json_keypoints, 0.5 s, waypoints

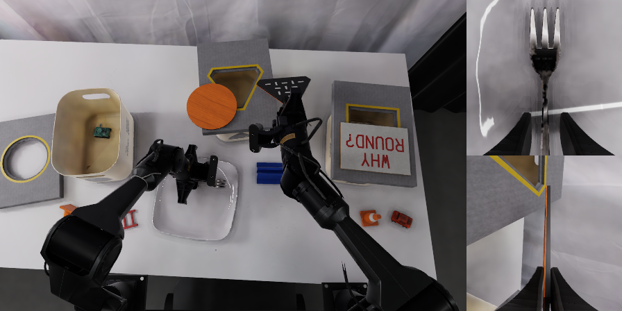R 460 -109 249, 89 -1 -46, 46 5 89, 5. L 318 126 24, -2 -16 -99, -99 11 0, 24. Camera 148 3 859, 29 2 -96, 4 -100 -1
{"right": {"points": [353.8, -108.0, 304.0, 454.7, -110.1, 237.9, 466.1, -108.8, 260.0]}, "left": {"points": [319.7, 145.5, 142.1, 295.9, 128.4, 23.7, 339.2, 123.6, 23.7]}}

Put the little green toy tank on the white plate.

{"right": {"points": [353.9, -107.4, 303.9, 455.9, -109.2, 240.0, 465.0, -108.2, 257.7]}, "left": {"points": [336.5, 186.9, 226.4, 315.3, 169.6, 106.0, 373.2, 166.3, 110.3]}}
